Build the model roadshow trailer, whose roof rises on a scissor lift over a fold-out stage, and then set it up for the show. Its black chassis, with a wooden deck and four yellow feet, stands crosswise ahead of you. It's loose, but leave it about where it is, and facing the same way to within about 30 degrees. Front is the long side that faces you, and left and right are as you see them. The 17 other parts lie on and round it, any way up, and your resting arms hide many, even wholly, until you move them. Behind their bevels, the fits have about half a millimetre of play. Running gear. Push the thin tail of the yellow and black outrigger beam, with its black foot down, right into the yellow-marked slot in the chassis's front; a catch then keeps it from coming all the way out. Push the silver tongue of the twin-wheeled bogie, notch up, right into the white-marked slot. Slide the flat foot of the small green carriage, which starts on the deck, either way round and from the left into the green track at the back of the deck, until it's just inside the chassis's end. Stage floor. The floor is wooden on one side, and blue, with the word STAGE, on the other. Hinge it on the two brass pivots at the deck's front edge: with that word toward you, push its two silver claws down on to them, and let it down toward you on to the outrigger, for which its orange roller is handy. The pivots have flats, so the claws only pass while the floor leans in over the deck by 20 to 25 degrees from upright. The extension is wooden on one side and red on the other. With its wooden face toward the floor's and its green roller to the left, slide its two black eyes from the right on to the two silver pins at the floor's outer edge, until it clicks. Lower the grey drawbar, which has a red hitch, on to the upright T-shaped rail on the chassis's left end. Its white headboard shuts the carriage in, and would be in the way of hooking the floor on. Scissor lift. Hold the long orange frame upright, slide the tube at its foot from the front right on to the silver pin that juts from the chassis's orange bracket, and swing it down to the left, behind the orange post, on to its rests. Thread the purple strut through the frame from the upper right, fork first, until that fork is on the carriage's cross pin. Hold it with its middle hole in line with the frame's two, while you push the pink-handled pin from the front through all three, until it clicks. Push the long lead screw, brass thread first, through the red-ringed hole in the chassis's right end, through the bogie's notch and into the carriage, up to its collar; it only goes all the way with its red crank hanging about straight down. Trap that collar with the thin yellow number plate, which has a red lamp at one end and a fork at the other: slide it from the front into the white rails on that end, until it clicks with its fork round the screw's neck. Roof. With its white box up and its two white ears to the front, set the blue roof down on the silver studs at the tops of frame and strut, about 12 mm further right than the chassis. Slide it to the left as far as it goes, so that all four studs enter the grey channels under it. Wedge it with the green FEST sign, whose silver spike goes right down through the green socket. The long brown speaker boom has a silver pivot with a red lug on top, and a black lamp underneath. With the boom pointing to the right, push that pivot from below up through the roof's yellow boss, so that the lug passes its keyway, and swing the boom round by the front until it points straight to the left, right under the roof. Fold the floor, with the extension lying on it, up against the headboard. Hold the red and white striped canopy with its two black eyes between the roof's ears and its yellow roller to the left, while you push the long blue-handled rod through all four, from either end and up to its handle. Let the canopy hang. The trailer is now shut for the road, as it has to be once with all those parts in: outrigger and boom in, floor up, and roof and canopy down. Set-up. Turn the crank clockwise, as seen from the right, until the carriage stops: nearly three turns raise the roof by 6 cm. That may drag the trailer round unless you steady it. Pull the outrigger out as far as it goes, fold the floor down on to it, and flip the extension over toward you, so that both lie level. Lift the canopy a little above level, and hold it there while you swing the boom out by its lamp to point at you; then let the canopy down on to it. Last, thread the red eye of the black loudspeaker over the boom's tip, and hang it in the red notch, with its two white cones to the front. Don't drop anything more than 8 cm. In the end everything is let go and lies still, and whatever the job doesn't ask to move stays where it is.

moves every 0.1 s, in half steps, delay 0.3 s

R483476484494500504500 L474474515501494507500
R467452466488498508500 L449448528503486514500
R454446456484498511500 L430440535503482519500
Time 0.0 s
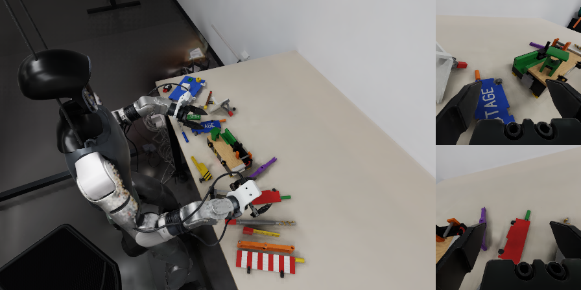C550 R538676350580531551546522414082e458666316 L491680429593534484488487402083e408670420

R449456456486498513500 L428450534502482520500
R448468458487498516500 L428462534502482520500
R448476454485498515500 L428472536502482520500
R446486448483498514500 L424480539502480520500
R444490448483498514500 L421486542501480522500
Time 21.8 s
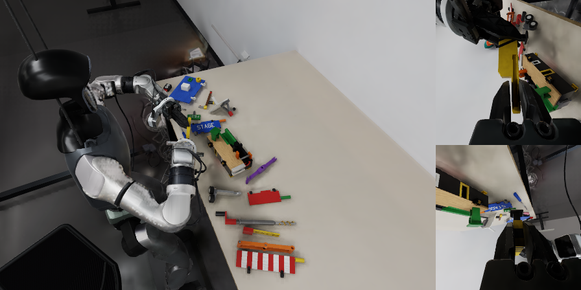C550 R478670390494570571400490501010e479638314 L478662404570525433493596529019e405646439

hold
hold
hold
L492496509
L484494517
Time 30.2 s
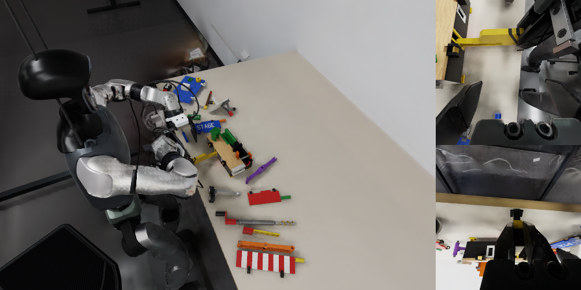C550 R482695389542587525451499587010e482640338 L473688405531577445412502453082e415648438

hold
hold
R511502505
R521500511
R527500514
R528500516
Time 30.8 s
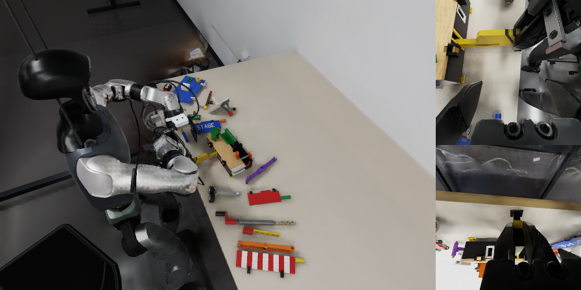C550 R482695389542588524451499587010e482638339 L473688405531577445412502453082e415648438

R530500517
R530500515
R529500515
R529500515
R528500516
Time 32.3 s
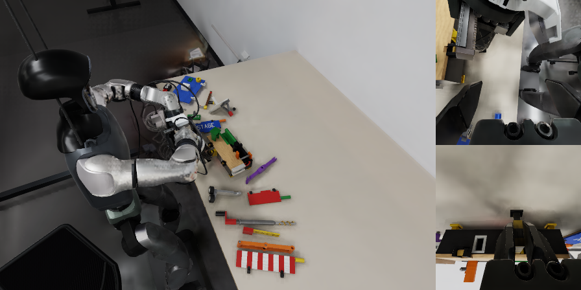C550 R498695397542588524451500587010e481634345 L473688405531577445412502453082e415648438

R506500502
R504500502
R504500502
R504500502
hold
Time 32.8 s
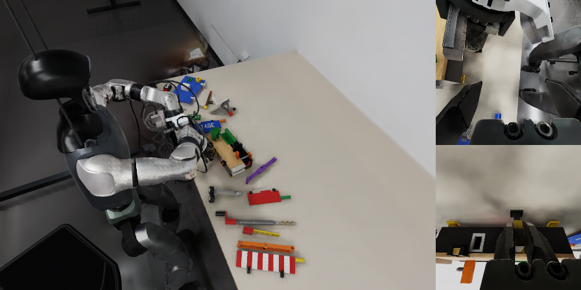C550 R499695398541588523451500587010e481634346 L473688405531577445412502453082e415648438

R504500502
hold
R504500502
hold
hold
R504500502
hold
R504500502500502500514
R504500502500502500508
R503500499500502500506
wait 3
R494484498
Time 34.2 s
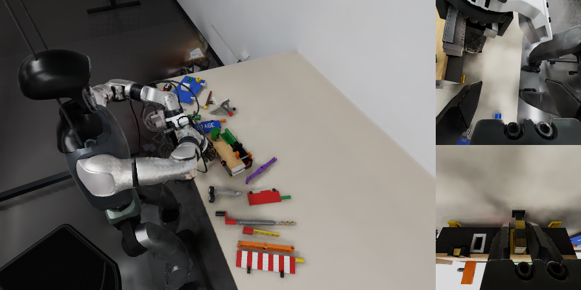C550 R499696398541588522451501587017e481633346 L473688405531577445412502453082e415648438

R487470494
R477460492
R479460489
R485474489
R492488492
R497496497
R502498496
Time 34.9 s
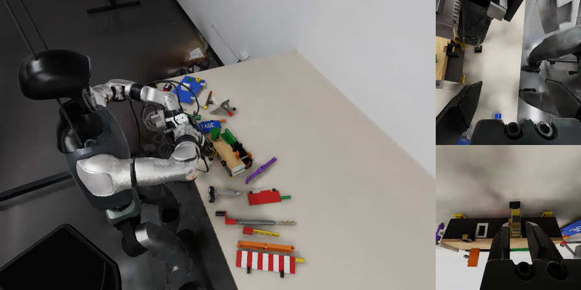C550 R496689397541588524452498588017e482631344 L473688405531577445412502453082e415648438

R502498496
hold
hold
hold
hold
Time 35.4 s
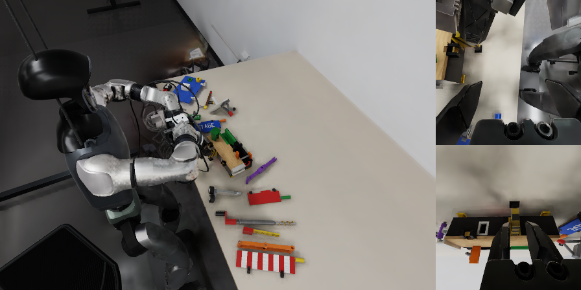C550 R496689397541588523452499588017e482630343 L473688405531577445412502453082e415648438

R505494493502512505521 L503470499495490491500
R508488486506524511521 L504438495490480483500
R508488486508526512512 L505436493490478483500
R505488485510530513500 L509430495489476480500
R503490482509534515500 L510428502490470478500
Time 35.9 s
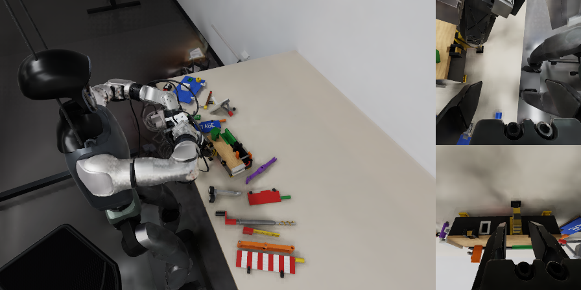C550 R497687396541589522457498590037e483630343 L473684405537575446414505449082e413648438

R507486479510540517500 L513428514489464476500
R507486479511540520500 L519432521489462476500
R506490476510542522500 L522444536489462476500
R505492474510542522500 L522452544488462477500
R505494474508542521500 L524460554487460479500
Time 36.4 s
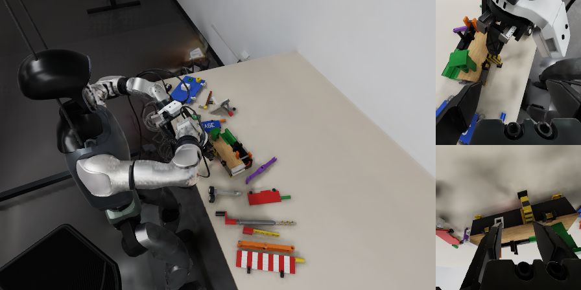C550 R499683391536592518485487598038e483630338 L476669406562562452432513428082e406647439

R505494474509542519500 L525460559487460479500
R502496475508540521500 L521468563486458481500
R504498471508542521500 L515474570486456483500
R504498471508542521500 L511476575485456485500
R504500471506542520500 L505480579485456485500
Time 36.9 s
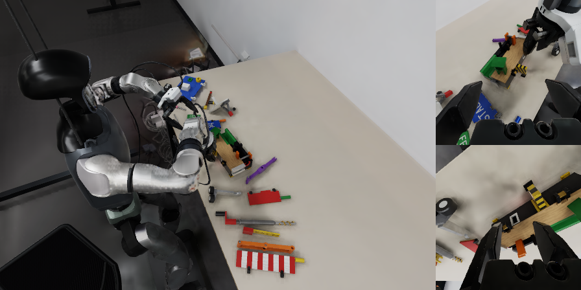C550 R501682386528595514515482597038e484631335 L480663416581549467455514412082e402649437

R501502472506542520500 L497484582486456487500
R501504472506542522500e499492487 L492486584488456488500
R502504470506542522500e500490485 L481488585489456491500
R502504470504540521500 L472490584491456492500
R500508470504540521500 L463488584491456492500
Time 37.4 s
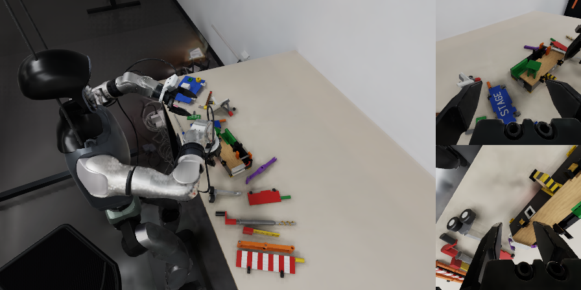C550 R502681380517598511547482587038e484631331 L481659431592538491487508401082e397653434

R500508474504540521500 L461488579492458492500
R500506480502530516500 L470494555495470496500e487514486
R500506480502530516500 L484496528498484499500e497510492
R498508475501534518500 L493500510
R497512471501540522500e498496488 L496502505
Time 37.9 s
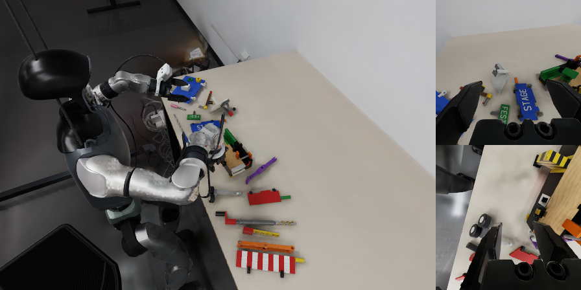C550 R502682375506599511571488570038e483630328 L475657447593532517518501402082e392656431

R497512472501540522500e498494488 L497504501
R495514472500542524500 L497504501
R494512473500540524500 L497504501
R493512475502540525500 L497504501
R492512477502538525500 L497504501
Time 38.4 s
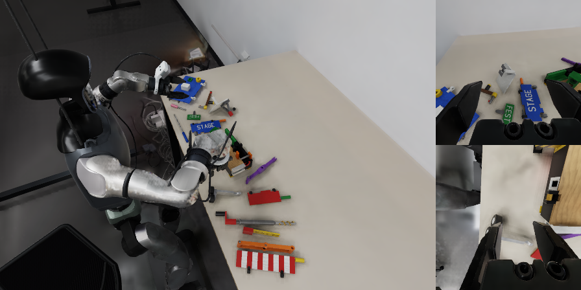C550 R501683370494599512588500548038e483631326 L474657448593533519520501402082e392657430

R494508484501526518500
R495508487501526518500
R492510488500528520500
R492510488500526520500
R490510489500524520500e501496498
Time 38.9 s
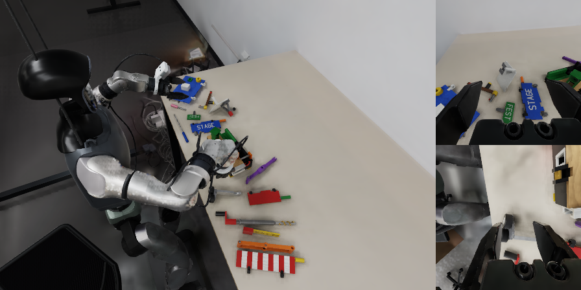C550 R500685366481597517596515524038e483632325 L474657448592533519520501402082e392657430

R490510487501526522500e499496497
R490512487500524520500
R498508490500514511500
R499506493498506504500
R498506495
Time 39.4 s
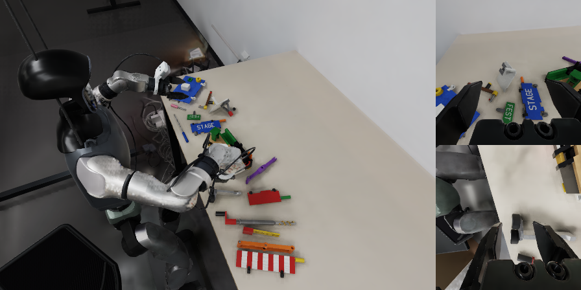C550 R499686364472593522596527508038e483632325 L474657448592533519520501402082e392657430

R496506494
R498506495
R500504496
R499504497
R499504497
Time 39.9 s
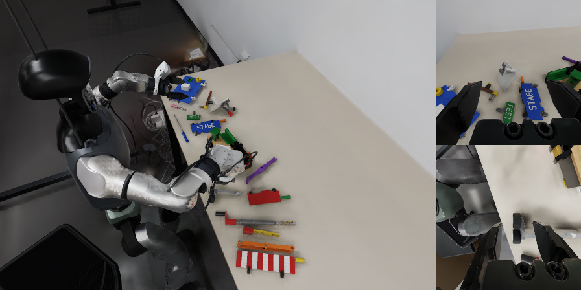C550 R499686363471593522596529506038e483632325 L474657448592533519520501402082e392657430

hold
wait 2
R497512501503500497500
R497522503506502496500
R495522507508502497500
R495516511508500497500
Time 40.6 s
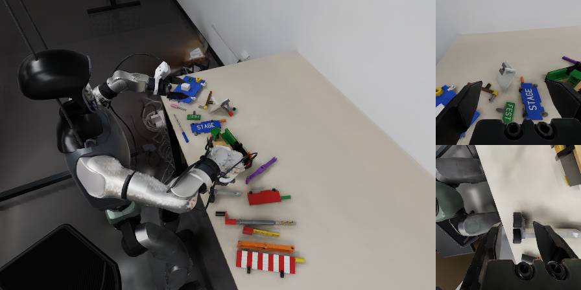C550 R499688363471593522596528505038e483633324 L474657448592533519520501402082e392657430

R496512509505498498500
R496512509
R496512509
R496514509
R497512507
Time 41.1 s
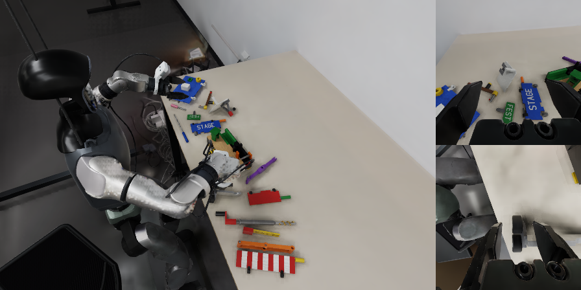C550 R497692363473593525596527506038e482636323 L474657448592533519520501402082e392657430

R498506506
R500502504
R500498504
R500498504
hold
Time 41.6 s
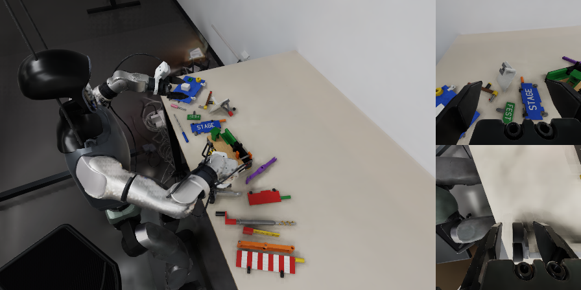C550 R497695364472593525596527506038e482637323 L474657448592533519520501402082e392657430

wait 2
R502500501502500501462
R500500500500500500462
R500500500500500500476
R498500499500500500487
R500500500500500500487
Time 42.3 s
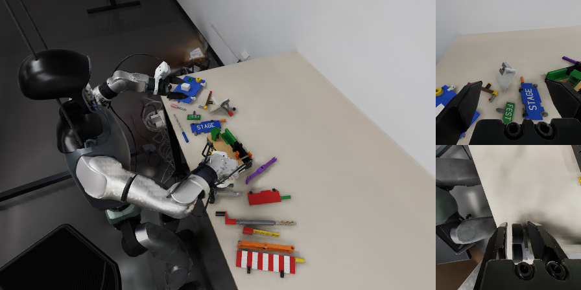C550 R497694365473593526596527506013e482637323 L474657448592533519520501402082e392657430

R500500500500500500487
R501472498
R500444500
R498450504
R497474503
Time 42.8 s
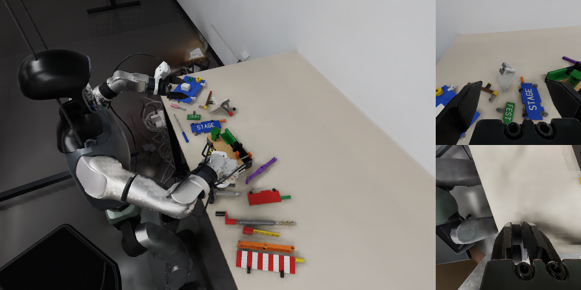C550 R497694364473593525596527506013e482637323 L474657448592533519520501402082e392657430

R497492501
R499494502
R501494503
R501494503
R502496501
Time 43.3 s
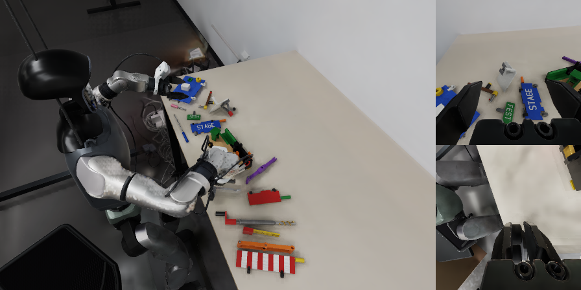C550 R497688364472593525596527506013e482634322 L474657448592533519520501402082e392657430

hold
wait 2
R474498515502490496490 L508510491490506498500
R447496527504482495490 L516520483479510498500
R433496534505476493490 L519528482473512497500
R431508533502474490490 L522532475468516497500
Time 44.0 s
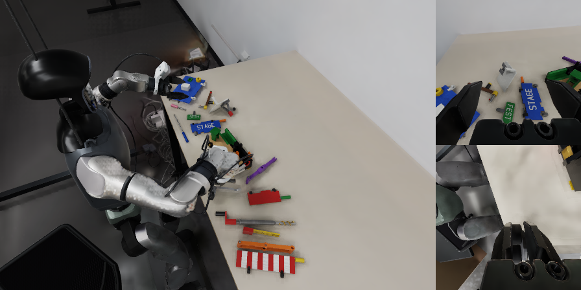C550 R495687366473593525596526509013e482634323 L474658448593533517518498402082e393658430

R429516537502470486490 L526536470463520495500
R447516527500478489490 L520528474471516496500
R462516523503480484490 L520528469469518495500
R472520525504478480490 L524526460466520494500
R474522530508470475490 L530528452459524493500
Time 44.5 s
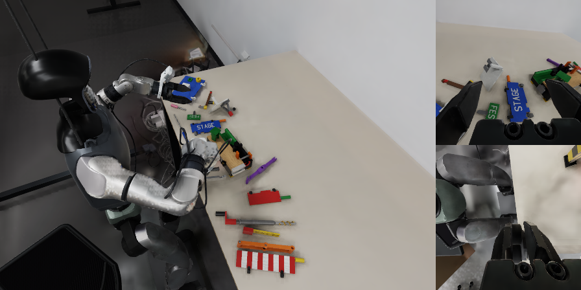C550 R482688374476594523594517528013e482636325 L479664444595532500508478403082e396660429

R485524530507468473490 L529530447459526493500
R505530528507478479490 L528526445460528491500
R520536530504484486490 L527522442458528491500
R524526519501494492490 L524520439460528491500
R514516508 L523518436460528491500
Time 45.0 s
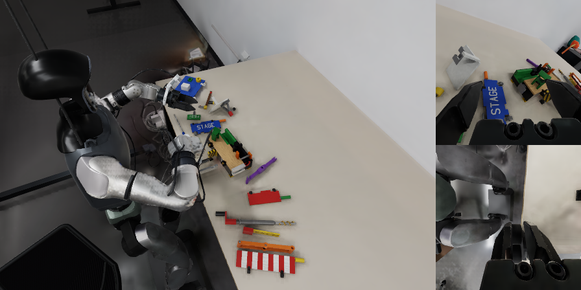C550 R478692380486596524589501546013e482638329 L484669434594524476490452413082e402663428

R504506500 L518514438462528492500
R502504501 L515508445466524492500
R499504502 L512506453473520493500
R500504500 L509502465483514495500
L508498471486512496500
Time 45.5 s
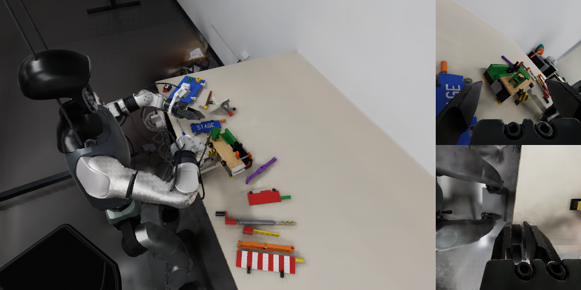C550 R480694382488596525588499547013e482639331 L488673424589511457474434430082e407666426

L508496471487512494500
L508498471485512494500
L507498473487512494500
L507498473488510497500
L506498472488510497500
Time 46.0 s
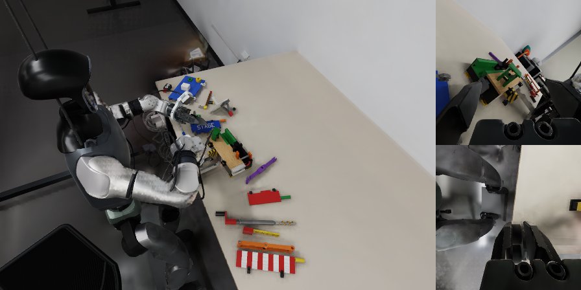C550 R481694382488596524588499548013e482639331 L489674419586502449466427441082e410667424

L506498472489510495500
L505496478493508497500
L505494485496506498500
L503494488
L505494489
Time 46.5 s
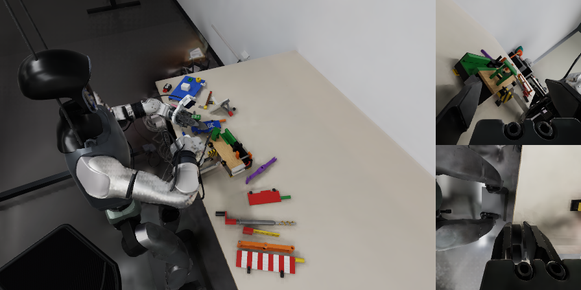C550 R480694382488596524588499548013e482639331 L490674416584498445463424446082e412667423

L505494489
L502494490
L501496492
L501494494
L502494496
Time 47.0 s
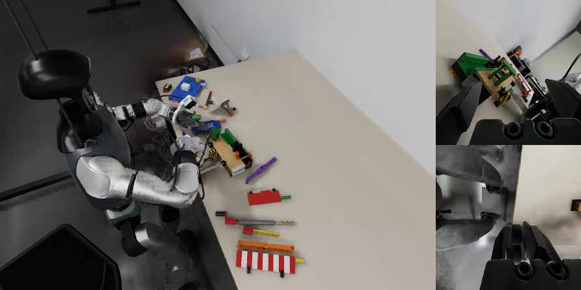C550 R480694382488596524588499548013e482639331 L490674415583498445463424447082e413667423

L501496498
L501498498
hold
hold
hold
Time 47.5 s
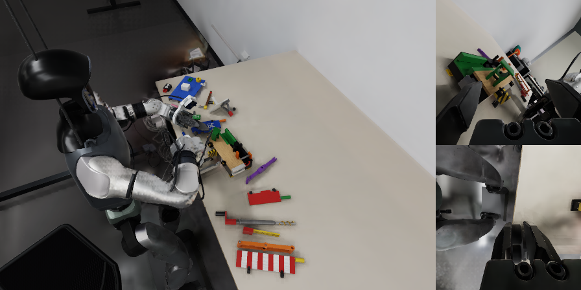C550 R480694382488596524588499548013e482640331 L490674415583497444462424448082e413667423

hold
R500498504
R500496509501502503490
R502496510
R504496506
R500496504
R501496503
R501496503
R501496503
R501496503
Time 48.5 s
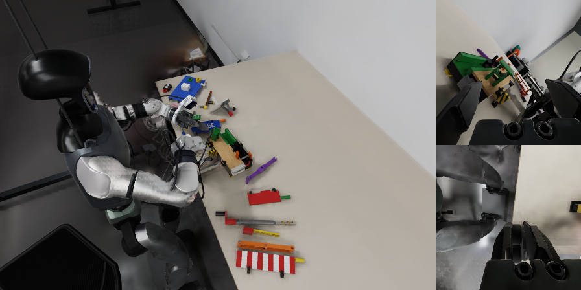C550 R480694383487596525588500547013e482640332 L490674415583497444462424448082e413667423

R501496503
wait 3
R506500502
R509500504
R511500505
R511502505
R513502506
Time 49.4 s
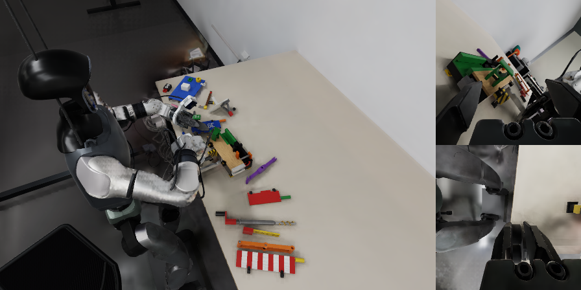C550 R482694384487596525589499546013e482639332 L490674415583497444462424448082e413667423

R515502506
R517502507
R520502509
R519500511
R519500511
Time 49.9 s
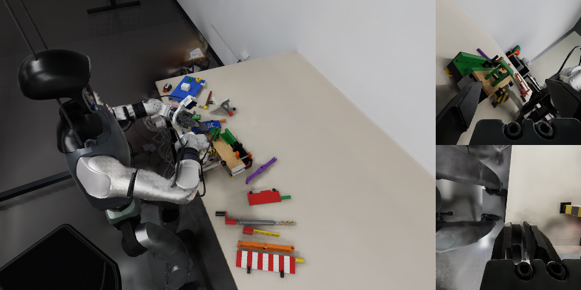C550 R484694385486596525589501546013e482639334 L490674415583497444462424448082e413667423

R519500511
R519500511
R520500509
R521500511
R525500513502498494490
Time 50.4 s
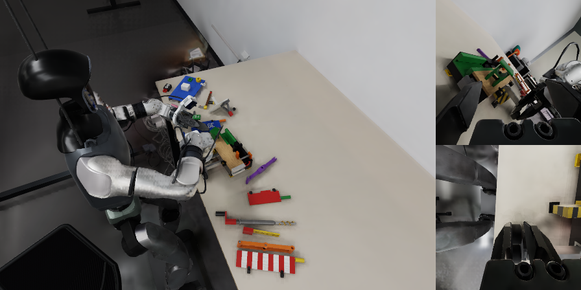C550 R487694386485596524589502546013e482638336 L490674415583497444462424448082e413667423

R528500516503498493490
R533500519505498489490
R539500521506500487490
R542498523506500485490
R545496522507500483490
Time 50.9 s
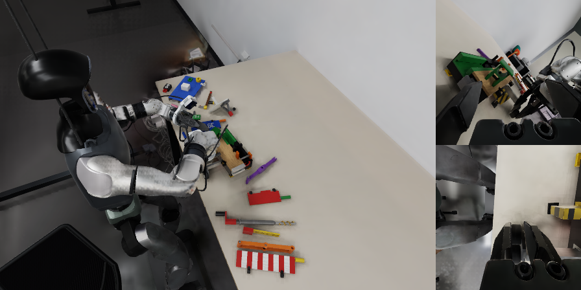C550 R487694387480596522588508547014e482638338 L490674415583497444462424448082e413667423

R544494519507500479490
R544494519506502481490
R518498510500498496486
R517498507500498496486
R512498503500498496487
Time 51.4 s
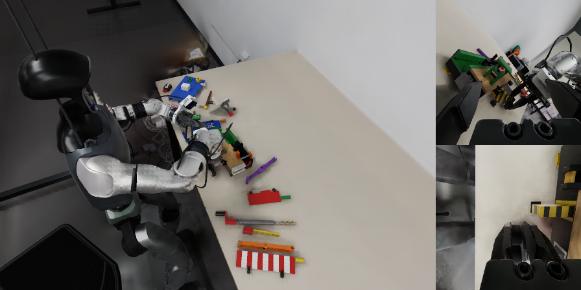C550 R493694390486596525589501546013e482638341 L490674415583497444462424448082e413667423

R508498501
R506498501
R506498501
R504498500
R504498500
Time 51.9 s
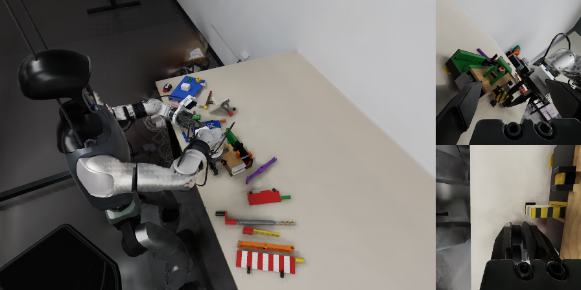C550 R495694391486596525589501546013e481638342 L490674415583497444462424448082e413667423

R504498502
R504498502
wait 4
R507498505503502499490
R511498509505504498490
R513498510505504498490
R509498508505504498490
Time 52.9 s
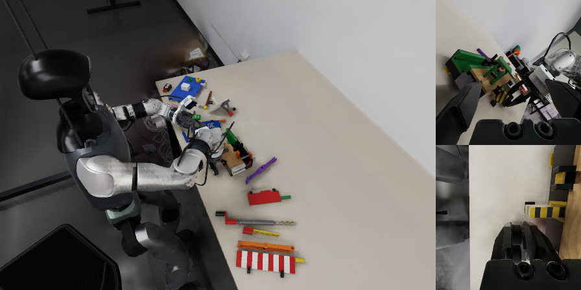C550 R495694391487596524588500547013e481637342 L490674415583497444462424448082e413667423

R507500505
R505500504
R503500503
R503500503
R503500503
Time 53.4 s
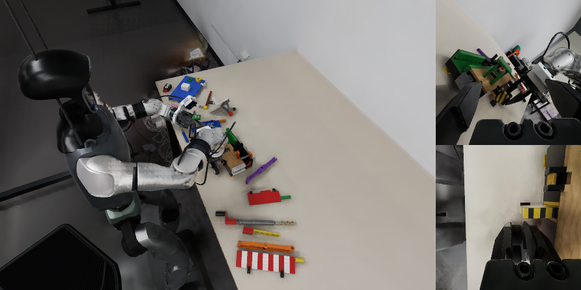C550 R496694392487596526589499546013e481638343 L490674415583497444462424448082e413667423

R503500503
R503500503
R503500503
R504500502
R504500502
R504500502
hold
R503500503501500498514
R504500502501500498512
R500500500500500500509
R487508490495498507500
R489508491495498507500
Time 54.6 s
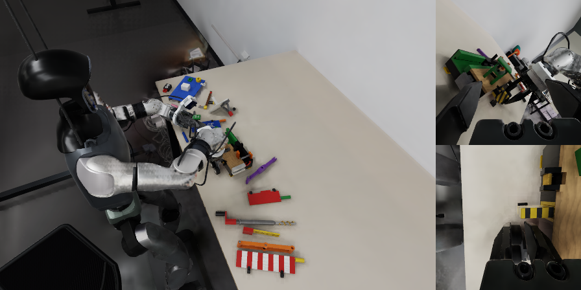C550 R499693394492595529589494544024e481638343 L490674415583497444462424448082e413667423

R491508492496500505500
R496490489
R498474488
R501460487
R501454494
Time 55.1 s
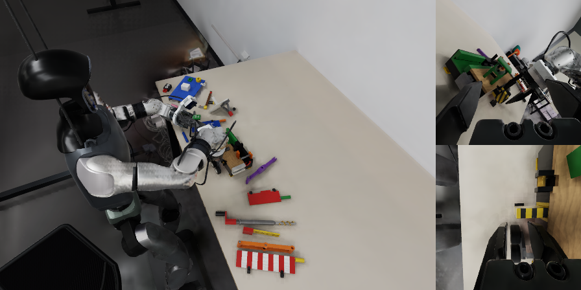C550 R498693392490596528589496545024e482637342 L490674415583497444462424448082e413667423

R501468498
R497484503
R496494505
R498494504
R500494504
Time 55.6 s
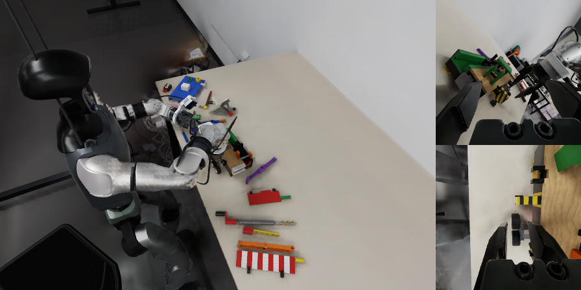C550 R498687390490596527589497545024e483634340 L490674415583497444462424448082e413667423

R500494504
R501494503
R501496503
hold
hold
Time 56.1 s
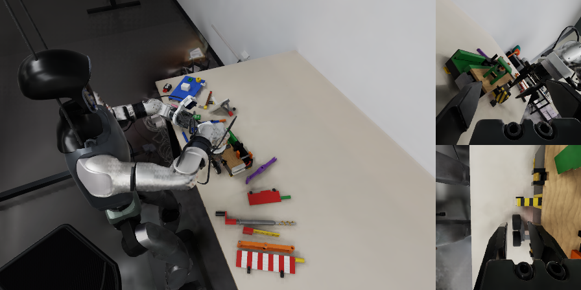C550 R498687390489596527589497545024e483633340 L490674415583497444462424448082e413667423

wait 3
R493498491499488493475 L496496520512490503500
R489496480498476484475 L491494540525482507500
R483496473500468476488 L487484555536476507500
R483500473500466474500 L486480557538474508500
R476528479501466477500 L485478555536474507500
